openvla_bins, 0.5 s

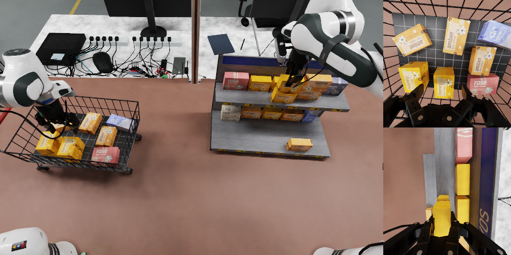R 385 -188 874, 0 53 84, 8 -84 53, 34. L -514 21 890, -1 68 73, 100 4 -2, 89. Camera 1011, 0 -54 -84

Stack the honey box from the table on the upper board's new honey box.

129 128 130 129 129 127 20 128 149 150 128 128 128 255
